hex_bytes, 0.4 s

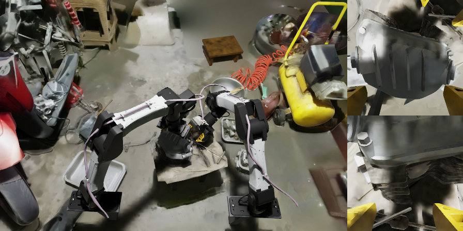R 116 915 510, -65 62 -43, -56 -1 83, 58. L 16 814 467, 7 100 5, 88 -4 -46, 80. Camera 985, 1 83 56, 100 -2 0

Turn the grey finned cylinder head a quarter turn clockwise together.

8087FC8B280A80B8006267F880687E81A7AD7FF293
